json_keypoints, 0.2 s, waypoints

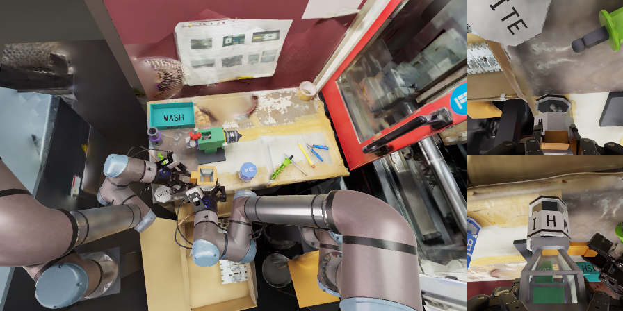R 261 -3 129, 83 -11 -55, 15 99 1, 68. L 287 60 72, -12 -75 -65, 99 -15 -1, 35. Camera 63 10 982, 32 -15 -94, -17 -98 10
{"right": {"points": [161.7, 10.6, 195.5, 254.3, -46.7, 128.4, 267.2, 40.7, 129.7]}, "left": {"points": [301.7, 150.4, 149.9, 314.0, 56.2, 71.6, 259.8, 64.5, 72.3]}}

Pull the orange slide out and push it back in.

{"right": {"points": [162.1, 10.8, 194.0, 257.2, -26.5, 126.8, 264.2, 20.5, 127.3]}, "left": {"points": [299.6, 142.7, 149.6, 295.1, 50.7, 72.0, 275.3, 53.9, 72.0]}}
